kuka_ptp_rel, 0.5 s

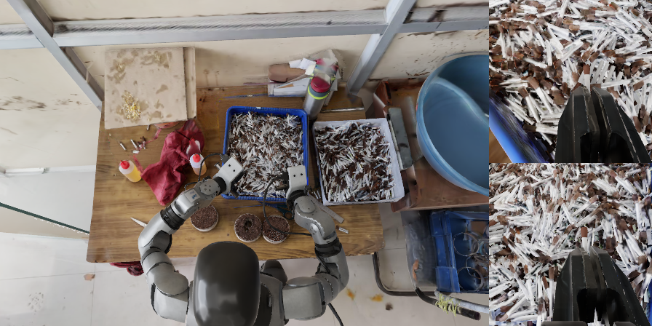R joints -22 -33 -1 -26 62 60 -25, 346 -144 77, 82 22 -53, 21 -97 -8, 3. L joints -53 36 -36 -8 -52 54 4, 355 -12 67, 56 -61 -56, -75 -66 -2, 3. Camera 35 -16 1032, 34 0 -94, 0 -100 0

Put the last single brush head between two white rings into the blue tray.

R: PTP_REL {A1 -0.01, A2 0.04, A3 -0.04, A4 0.02, A5 -0.11, A6 0.02, A7 0.12}
R: GRIP(0.7)
L: PTP_REL {A1 0.10, A2 -0.05, A3 0.14, A4 -0.06, A5 -0.11, A6 0.07, A7 0.10}
L: GRIP(0.0)
